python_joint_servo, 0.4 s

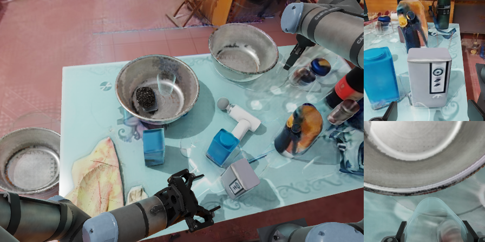R joints -98 -117 -88 -65 90 -51, 622 -609 108, 0 0 -100, 68 -74 0, 70. L joints -133 -120 -143 53 60 15, 193 -161 119, 21 -88 -42, -97 -23 0, 88. Camera 78 4 751, 47 -18 -86, -20 -97 9
right.servo_j([-1.710, -2.039, -1.538, -1.137, 1.572, -0.893])
right.gripper.move(0.070)
left.servo_j([-2.318, -2.087, -2.491, 0.929, 1.047, 0.267])
left.gripper.move(0.088)

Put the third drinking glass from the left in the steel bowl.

right.servo_j([-1.710, -2.006, -1.487, -1.218, 1.572, -0.893])
right.gripper.move(0.030)
